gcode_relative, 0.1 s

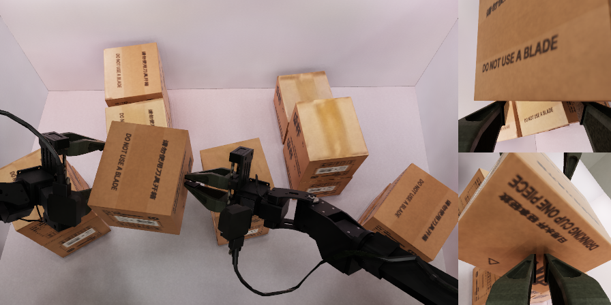R 270 66 351, 36 91 -21, 70 -11 71, 6. L 285 216 367, 51 -62 -60, -70 10 -71, 69. Camera 11 1 985, 44 0 -90, 0 -100 0

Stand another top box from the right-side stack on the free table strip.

T1 G91 G1 X-10.5 Y2.1 Z-12.5 A0.1 B0.0 C-0.3 S5.8
T2 G91 G1 X-9.1 Y1.8 Z-10.2 A-0.1 B-0.1 C-0.8 S68.8
